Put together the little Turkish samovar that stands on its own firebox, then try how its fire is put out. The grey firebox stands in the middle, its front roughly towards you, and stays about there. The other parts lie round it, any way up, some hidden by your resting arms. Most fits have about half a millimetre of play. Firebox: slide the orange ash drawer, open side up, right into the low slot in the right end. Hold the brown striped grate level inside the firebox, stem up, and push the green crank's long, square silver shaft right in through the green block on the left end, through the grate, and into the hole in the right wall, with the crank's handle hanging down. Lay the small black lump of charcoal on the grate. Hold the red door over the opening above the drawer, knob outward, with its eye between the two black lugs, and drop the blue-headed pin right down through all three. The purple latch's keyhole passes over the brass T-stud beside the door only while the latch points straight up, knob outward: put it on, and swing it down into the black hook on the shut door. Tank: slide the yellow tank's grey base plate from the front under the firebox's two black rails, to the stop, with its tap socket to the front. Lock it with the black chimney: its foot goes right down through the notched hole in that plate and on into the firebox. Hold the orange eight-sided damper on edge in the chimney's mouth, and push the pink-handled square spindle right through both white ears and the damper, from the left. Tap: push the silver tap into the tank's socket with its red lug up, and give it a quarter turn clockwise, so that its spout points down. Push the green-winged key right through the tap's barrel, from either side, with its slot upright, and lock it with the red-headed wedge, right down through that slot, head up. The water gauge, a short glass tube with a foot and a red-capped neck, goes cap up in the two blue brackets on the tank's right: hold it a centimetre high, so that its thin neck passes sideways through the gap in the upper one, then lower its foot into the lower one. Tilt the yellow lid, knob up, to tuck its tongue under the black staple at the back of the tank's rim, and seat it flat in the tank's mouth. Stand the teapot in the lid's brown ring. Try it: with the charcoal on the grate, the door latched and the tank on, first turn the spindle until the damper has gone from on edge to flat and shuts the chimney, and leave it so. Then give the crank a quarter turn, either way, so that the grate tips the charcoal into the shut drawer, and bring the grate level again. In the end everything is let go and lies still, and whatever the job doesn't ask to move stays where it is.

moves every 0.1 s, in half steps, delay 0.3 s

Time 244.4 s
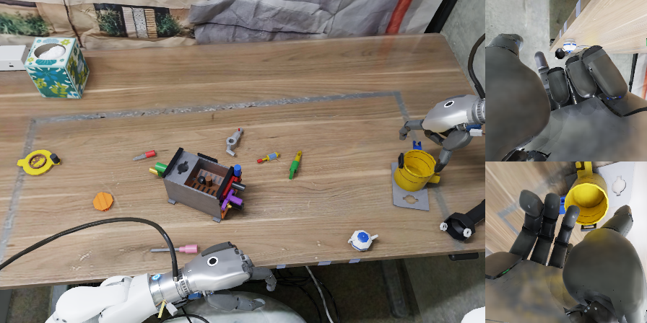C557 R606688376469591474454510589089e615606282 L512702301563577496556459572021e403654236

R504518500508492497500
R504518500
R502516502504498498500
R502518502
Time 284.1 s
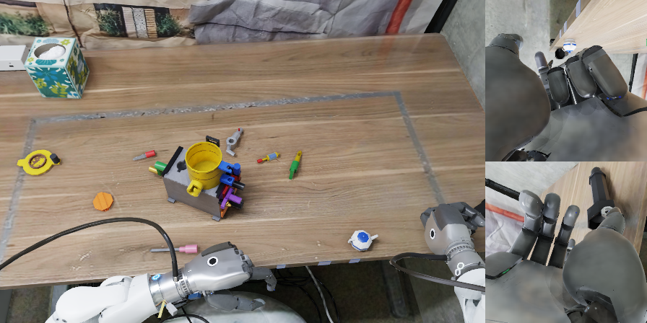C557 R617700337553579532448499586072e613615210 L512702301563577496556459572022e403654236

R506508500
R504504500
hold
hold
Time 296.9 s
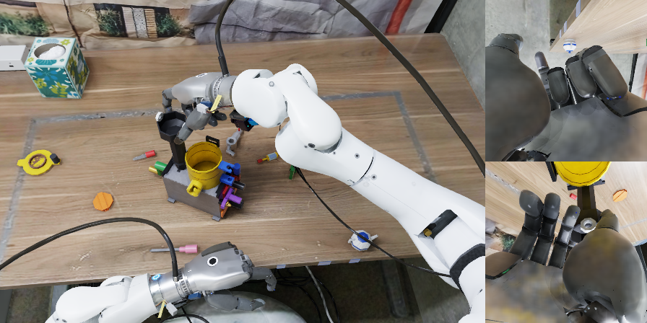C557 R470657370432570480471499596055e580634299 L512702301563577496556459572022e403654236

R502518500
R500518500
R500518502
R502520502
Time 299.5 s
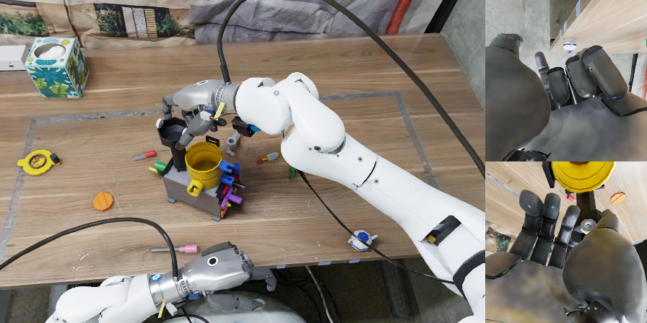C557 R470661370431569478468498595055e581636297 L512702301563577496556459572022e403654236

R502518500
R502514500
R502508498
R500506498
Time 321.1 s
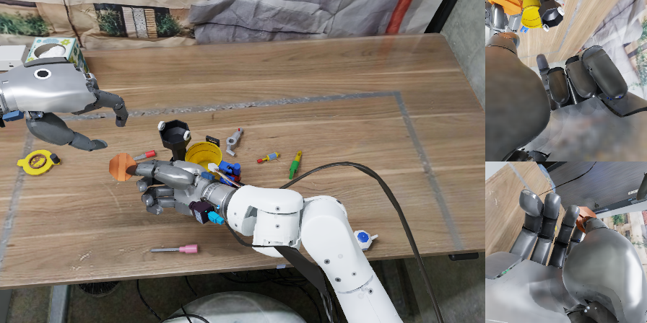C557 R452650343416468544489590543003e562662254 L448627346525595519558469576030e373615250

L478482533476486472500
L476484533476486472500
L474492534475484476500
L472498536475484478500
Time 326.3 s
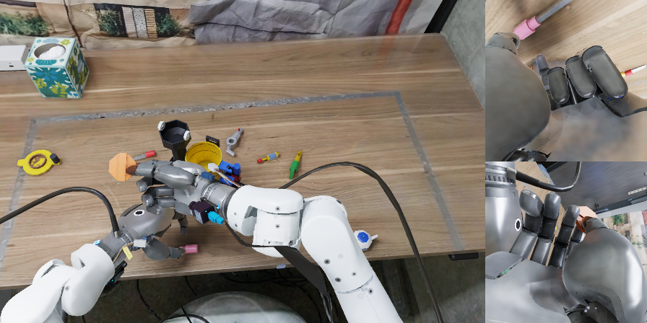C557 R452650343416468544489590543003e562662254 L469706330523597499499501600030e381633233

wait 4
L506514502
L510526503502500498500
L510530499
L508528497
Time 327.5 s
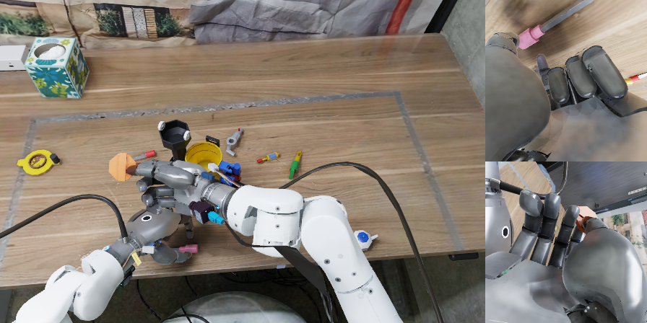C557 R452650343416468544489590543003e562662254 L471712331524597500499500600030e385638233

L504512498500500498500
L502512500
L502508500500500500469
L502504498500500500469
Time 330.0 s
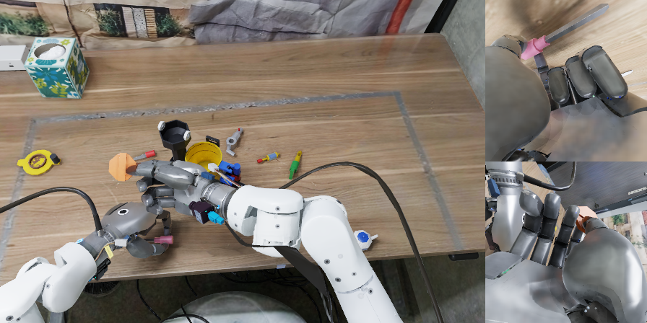C557 R452650343416468544489590543003e562662254 L455710334522598500500500600014e378627234

L417504513502498504490e491476487
L441504510e499496484
L443502508
L435498510
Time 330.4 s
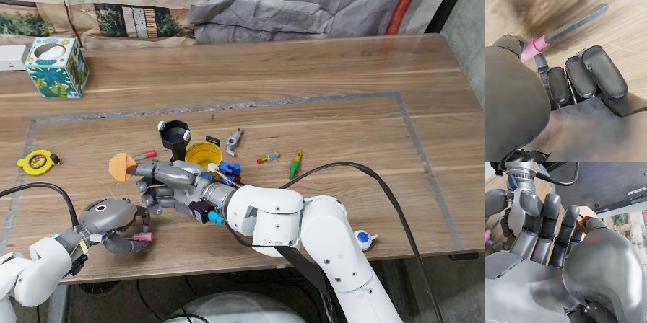C557 R452650343416468544489590543003e562662254 L443709336521598500500500600014e375622234

L417500513502498502490
L441500510e505506482
L441500508502496500490e507514478
L435492510504496496490
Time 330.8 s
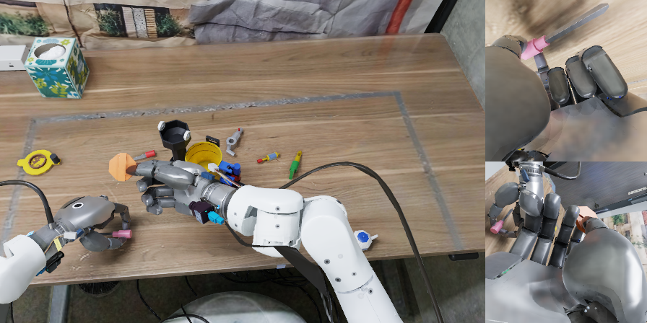C557 R452650343416468544489590543003e562662254 L432709338521598501500499600014e374619232

L417492515504496500490
L441498508e505508490
L443496508504496500490e509516487
L443492508506496496490
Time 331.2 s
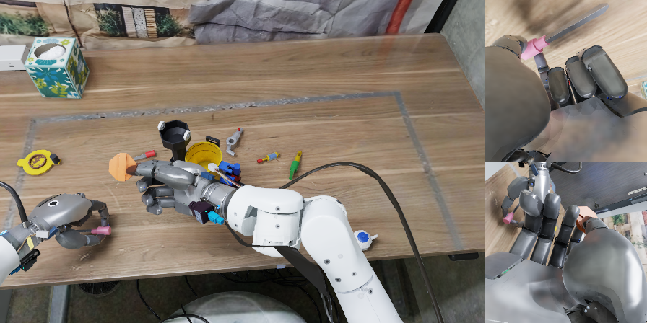C557 R452650343416468544489590543003e562662254 L422708339522598503499497600014e374619230

L437492512506496498490
L449494507
L459492507502498500490
L473504508e510524497
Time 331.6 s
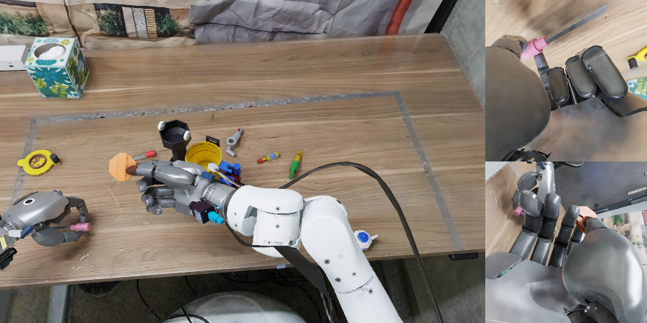C557 R452650343416468544489590543003e562662254 L411707340522597507497494600014e375620229

L486514507e514532497
L492514505502496498490
L492512505
L494516502
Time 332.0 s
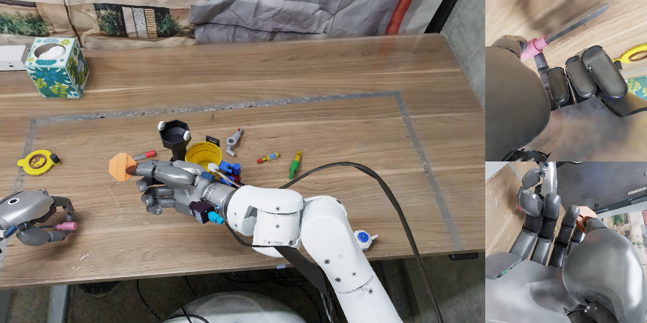C557 R452650343416468544489590543003e562662254 L405708341522597507497493600014e376622230

L496516502
L496514504
L498510502
L498504502
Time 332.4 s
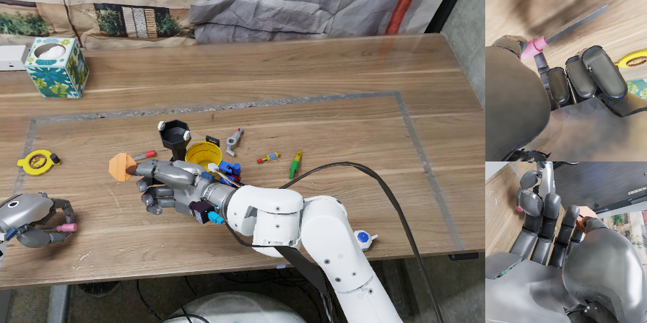C557 R452650343416468544489590543003e562662254 L403711341522597508495492600014e377625230

hold
hold
hold
L500506502502500498490
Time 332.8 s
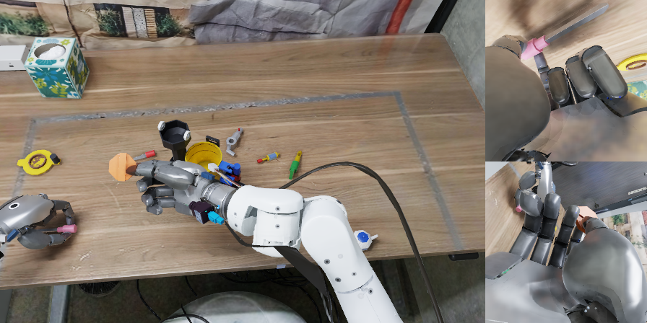C557 R452650343416468544489590543003e562662254 L403712342522597509495492600014e378626231

L500512502
L500518500
L500512502
L500510502500502500490
L500510502
L500508502
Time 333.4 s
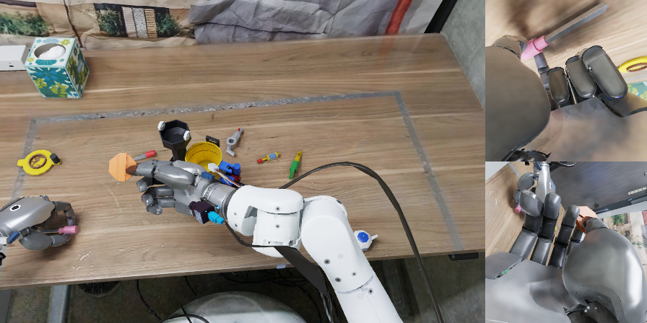C557 R452650343416468544489590543003e562662254 L403714342523597509495492600014e378627232

hold
hold
hold
hold
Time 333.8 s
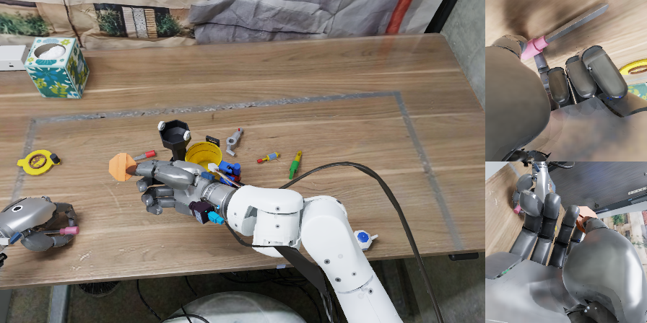C557 R452650343416468544489590543003e562662254 L403715342523597509496491600014e379628232

L500500498500500500522
L500500498500500500522
L500500498500500500515
hold
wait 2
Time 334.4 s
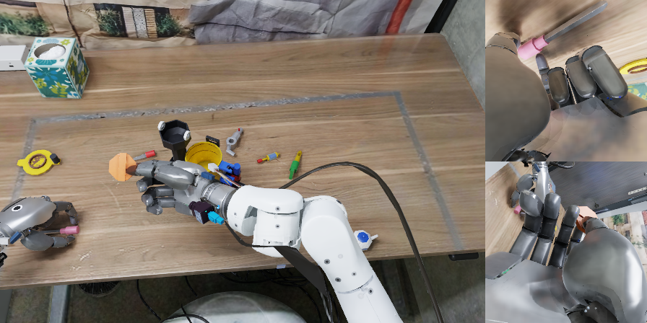C557 R452650343416468544489590543003e562662254 L403715342523597510496491600030e379628232

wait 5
L492480498
L486458495
L482446501502500504500
L482448501501500508500
L494464502499498520500
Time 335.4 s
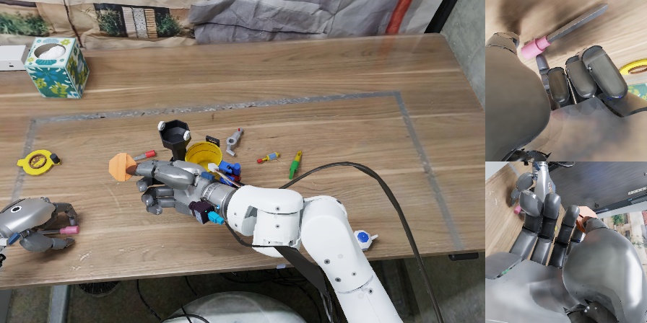C557 R452650343416468544489590543003e562662254 L402712341523597509496492600030e377625231

L502476502498498532500
L518478503498500536500e500486470
L524478505498500536500e506502474
L529476510500498532500
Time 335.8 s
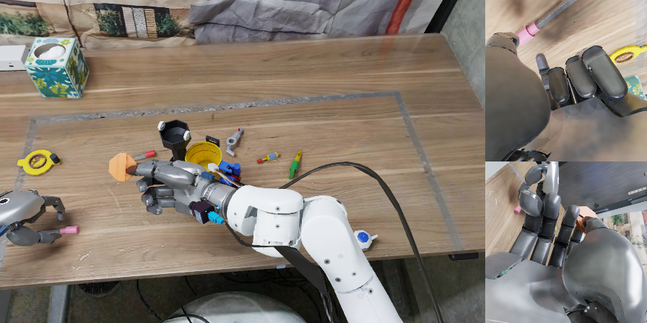C557 R452650343416468544489590543003e562662254 L399706341509599507496493600030e375619227

L531476510500500534500
L536482508498500534500
L540486508498500534500e505524520
L539486510498500534500e510538527
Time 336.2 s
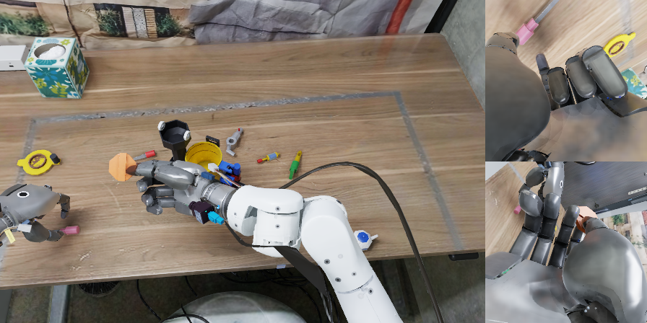C557 R452650343416468544489590543003e562662254 L402704341481598504497495600030e375618225

L542488509498498532500
L535490510498500532500
L538496508496500530500
L530500508496500532500
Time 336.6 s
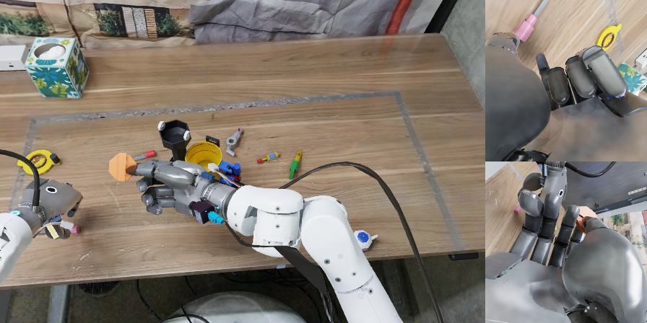C557 R452650343416468544489590543003e562662254 L406702342455589501496497600030e376622230

L528504508496500532500
L516512505497500520500
L506516504499500508500
L492514505
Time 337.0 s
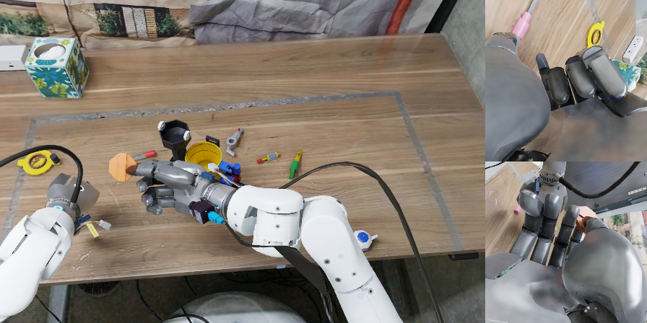C557 R452650343416468544489590543003e562662254 L410702342434575498496499600030e379630237

L494512504500500504500
L492510505
L494510506500500504500
L494508506
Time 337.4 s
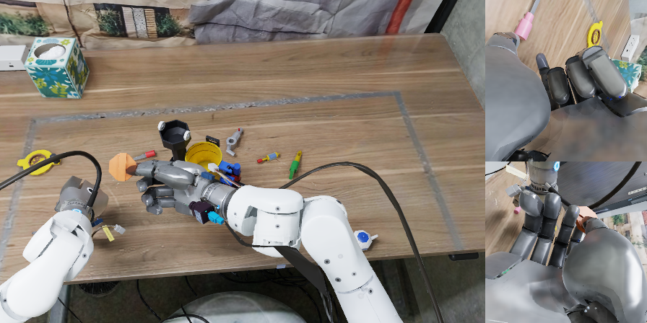C557 R452650343416468544489590543003e562662254 L410705342431572498496500600030e382634239

L498504506
L498498506
L500496506
L500496506
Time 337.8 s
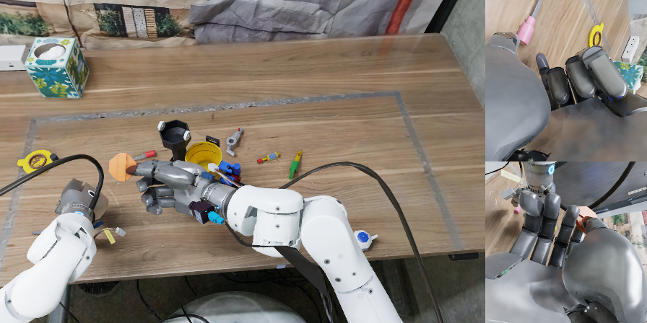C557 R452650343416468544489590543003e562662254 L409707342429570497496500600030e383635240

L500496506
L500496506
L500496506
L500498504
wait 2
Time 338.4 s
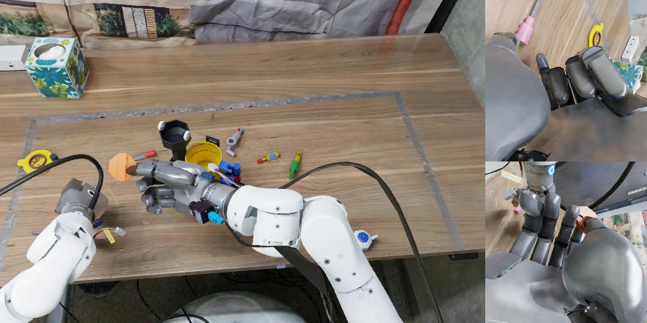C557 R452650343416468544489590543003e562662254 L409707342429570498496500600030e383635240

hold
L492514499
L486524499
L482528495
L486526493498498502500
L488522493
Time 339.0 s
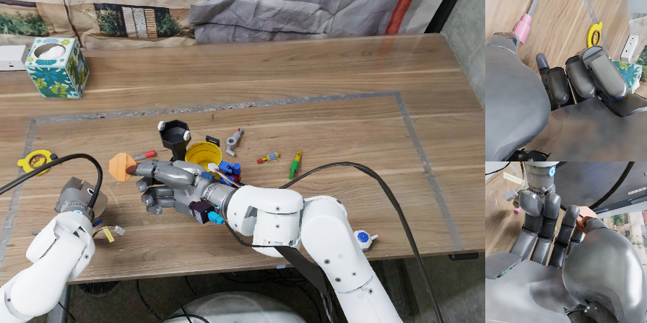C557 R452650343416468544489590543003e562662254 L407708344429570498497499600030e383636240

L492518496
L490516497
L492516496
L492516494
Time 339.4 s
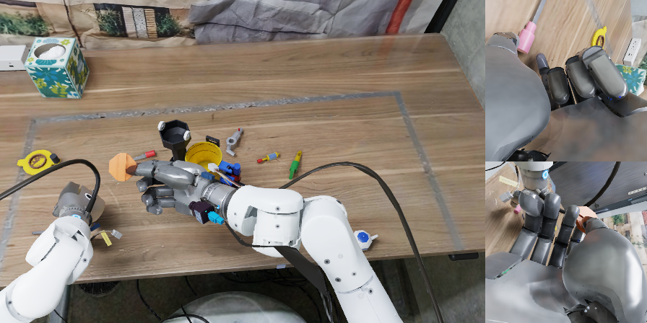C557 R452650343416468544489590543003e562662254 L405712343428570498496499600030e383636239

L494516494
L496510494500498500468
L500506494500498500468
L500504496500500500493
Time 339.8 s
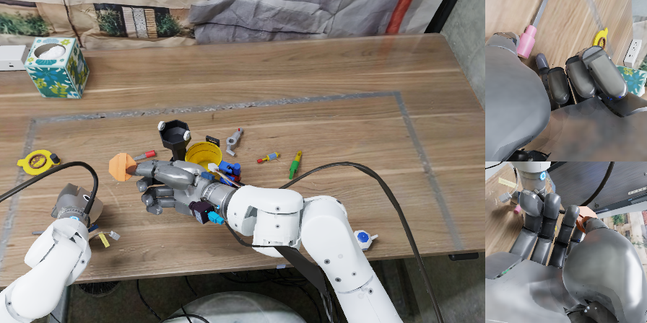C557 R452650343416468544489590543003e562662254 L403714343428570498496499600030e383636239

L500504496498500500493
L498504494498500500493
L498504494
L500504494
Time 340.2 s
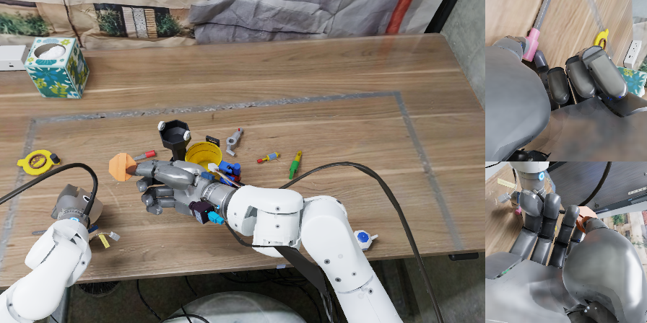C557 R452650343416468544489590543003e562662256 L404715343428570498495499600010e383636239

L500504496
L500504496
L500504496
L500504496
L500504496
L500502496
L500502496
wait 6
R500492528505496490500 L500484498
R500484558509492479500 L500466498
R504474570511496479500 L500458506
R503466574511496477500e503460618 L501450516501500492493
R501470572512492473500e512444631 L501448514497500482493
R506476566511494477500 L495448520501500486493
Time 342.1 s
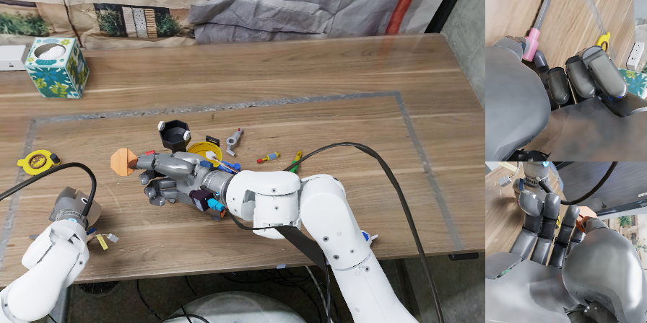C557 R453649350411476540497589546003e561659267 L403712341429570496495501600010e381634238

R506474565512494475500 L495444524497500484493
R506476566512492469500e509420611 L503444520490498473493
R503472552511494481500e523430588 L494444530499498484493
R510476559511494477500 L492438536501500482493
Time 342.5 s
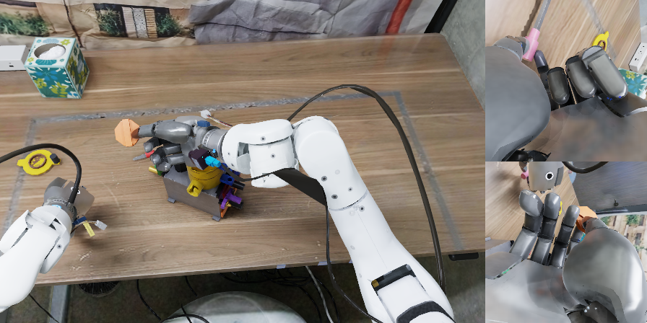C557 R454646361407491534510586551003e561649287 L405706340439579489495510599010e377627239

R508482559510492469500 L504438526492500471494e494486506
R510470569514492465500e500388592 L494420538492498471494e499496512
R508466561516490465500e505376584 L497420540492496467494
R516476559516490461500 L497418544492494467494
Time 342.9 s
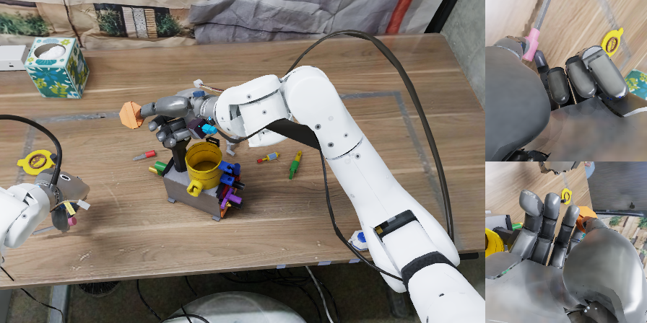C557 R455643372405506529522579557003e562635303 L407698342454587482498519598010e375621241

R517476553514490461500 L497420544490494467494
R511476541514490463500 L497424542490496467494
R514478537516490463500 L499428540492496467494
R520488531514490463500 L500434536490496469494
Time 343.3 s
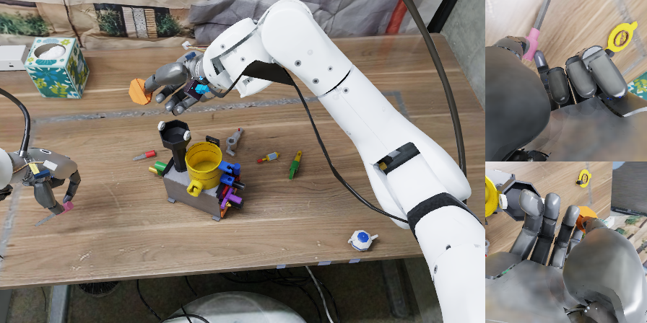C557 R458639382407527524536567565003e561614317 L409685345478593470502531595010e375620246

R522490525514490463500e485382519 L502436534488496467494
R523492515514490461500 L502440534488496467494
R523494511516490461500 L502444532488496467494e501478552
R518498499516490461500 L498466524495498480494e492468530
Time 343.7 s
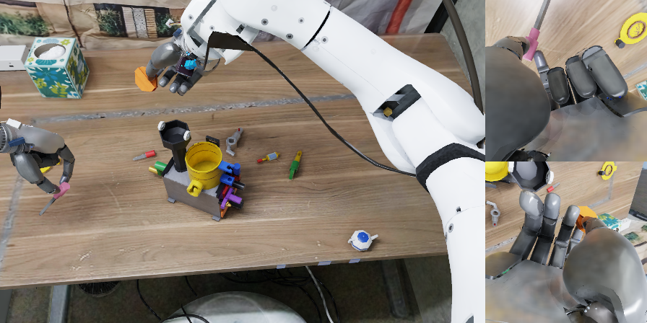C557 R460637387414547519544551574003e557593323 L411673349501591459509540591009e375620255

R515504491514490461500 L487488517
R517506485516490461500 L496496508
R517508479516490463500 L498492508
R516514467516488463500 L498490508e492480499
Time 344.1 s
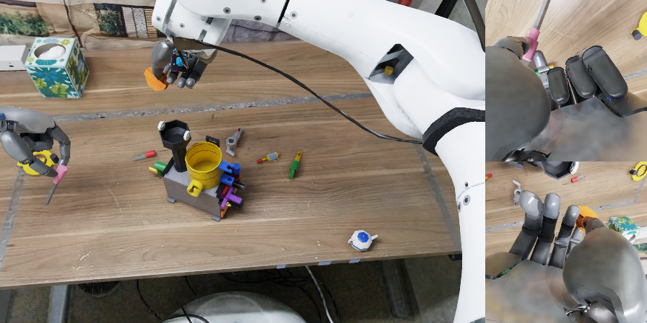C557 R463638386427565519550532581003e552577324 L411667352516587454515544589009e375617262

R513520459514488461500e445440479 L498490508e492478499
R511522457514490465500e445444477 L496496504
R510516467514492473500
R510512475511494479500 L502498502
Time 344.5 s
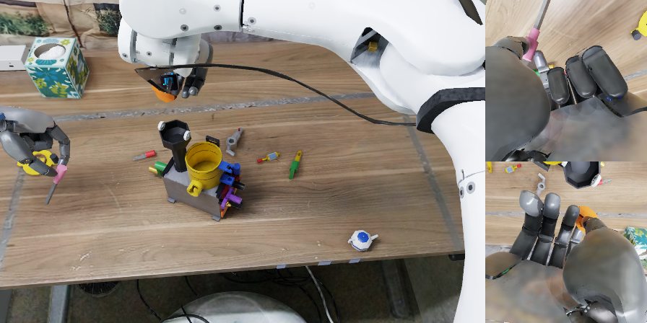C557 R466641379443580520549513586003e543566321 L411666353516588455514543589009e375616262

R503510476507494484500e463460476
R499512486505496490500e471462478
R504510498506498494500
R504514502
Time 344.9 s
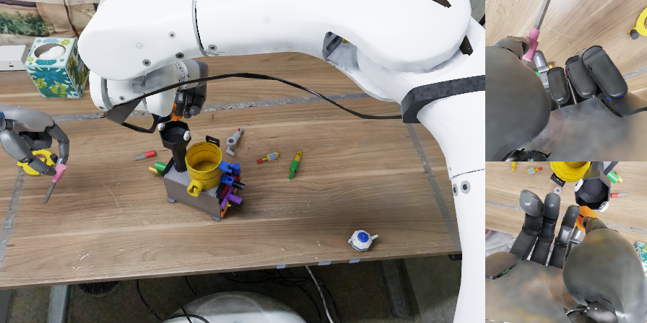C557 R468645372455586523547501588003e536559318 L411666353515588455514543589009e375615262

R500516498502498496500e483478485 Le496488498
R498516496e477472481 Le496488500
R502510500
R504508502
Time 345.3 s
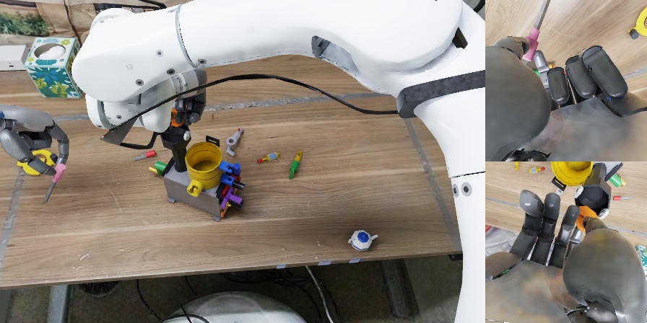C557 R468648371456587524546499589003e533555316 L411666353516588455515543589009e374614262

R500506498e487486487
Re489484487
R500498502
R500498504
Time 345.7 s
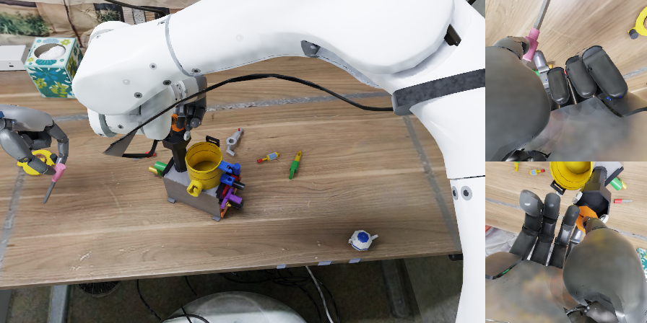C557 R468651371457587524546498589003e530552314 L411666353515588455514543589009e374613262

hold
hold
hold
hold
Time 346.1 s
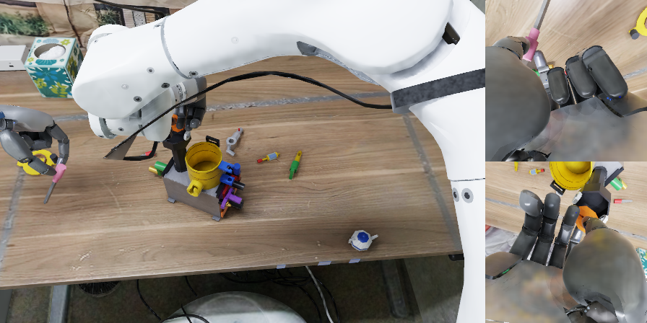C557 R468650371457587525546497589003e529551313 L411666353515588455514543589009e374613262

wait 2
R500500500502502498500
R500500500506504498500
R500500500508504499500e472478474
R502502502508504499500e468472470
R506506504506502496500
R506514504
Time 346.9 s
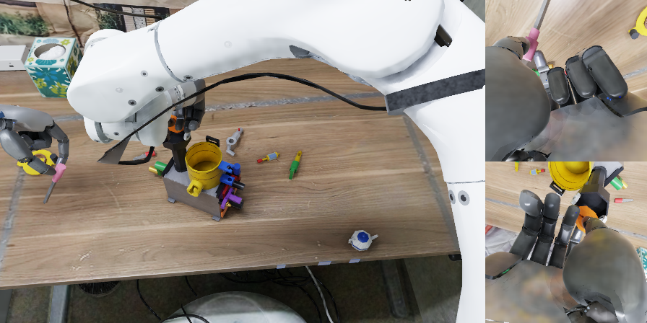C557 R467651370458586527548496588003e527550311 L411666353515588455514543589009e374613262

R504514500
R502514500
R502516498e488498493
R500518498e486500493
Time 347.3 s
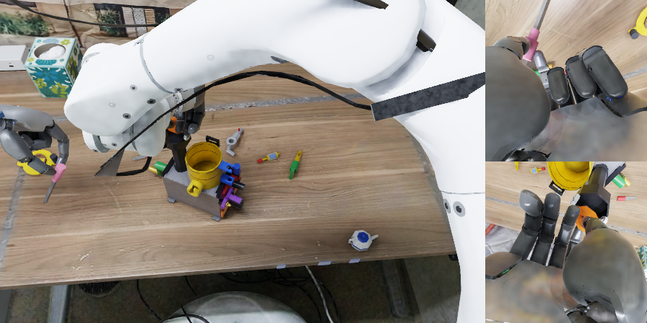C557 R468652371459586530548493587003e523548308 L411666353515588455514543589009e374613262

R504516500
R504514500
R502510500
R500506498
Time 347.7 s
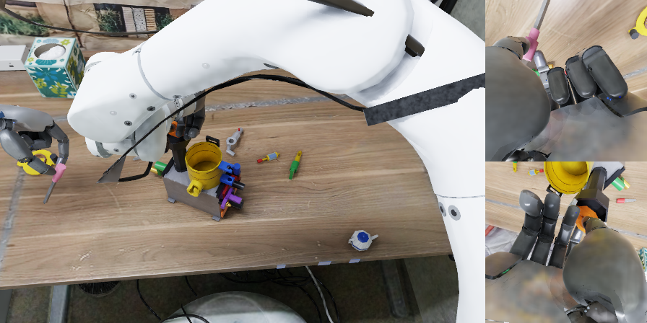C557 R468655371459586530548493587003e522549308 L411666353515588455514543589009e374613262

hold
hold
hold
L504488504503492488494
